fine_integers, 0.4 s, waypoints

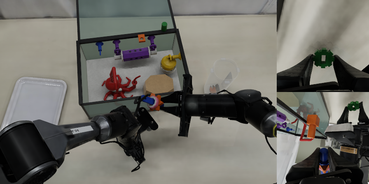R 249 -55 202, 21 86 -45, -97 15 -17, 14. L 180 42 44, 0 1 -100, -85 -52 0, 41. Camera 3 4 852, 40 1 -92, -2 -100 -1
24874,-5513,20176,-14599,15348,6972,1440,17985,4211,4386,-27357,15361,82,4099

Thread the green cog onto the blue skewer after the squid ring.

24837,-5530,20124,-14596,15296,6982,0,18249,3870,5097,-27378,15599,-152,0
